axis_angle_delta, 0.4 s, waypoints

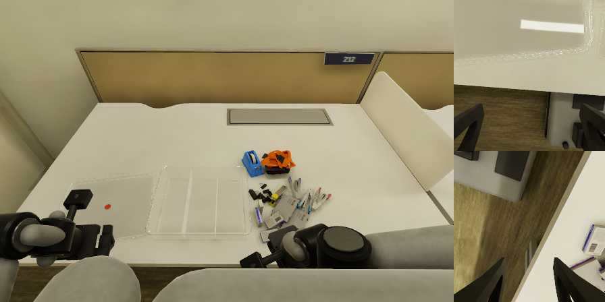R 242 -73 105, 0 0 -100, 94 34 0, 44. L 287 383 118, 35 4 -94, 7 -100 -1, 89. Base. Camera 65 60 653, 71 0 -70, 0 -100 0

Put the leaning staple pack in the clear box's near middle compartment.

right position: 0.0 0.0 0.1; rotation: 0.71 0.42 -0.57 0.2; gripper: 4.5
left position: 0.0 0.0 0.0; rotation: 0.52 -0.84 -0.13 0.3
base: 1.9 -0.2 0.0
